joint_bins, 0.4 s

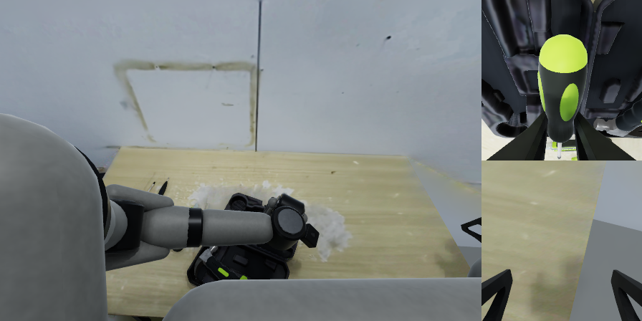R joints 39 50 53 -113 19 45 -53, 360 -536 147, 57 9 -82, 17 -99 1, 89. L joints -33 19 -85 -102 -68 60 -88, 377 1 94, 12 23 -97, -91 42 -1, 24. Torso joints 720. Base. Camera 65 59 699, 69 1 -72, 0 -100 -2

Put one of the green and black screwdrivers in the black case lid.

128 128 128 128 128 128 128 252 123 117 117 142 146 136 139 0 128 128 128 128
